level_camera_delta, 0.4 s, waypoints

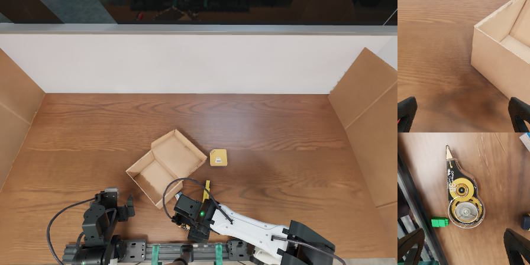R 19 824 57, -11 99 -7, 23 9 97, 78. L -288 790 152, -4 59 81, 100 1 4, 91. Camera 881, 2 87 48, 100 -2 0

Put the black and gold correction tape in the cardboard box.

R489525501501502500490 L500500500
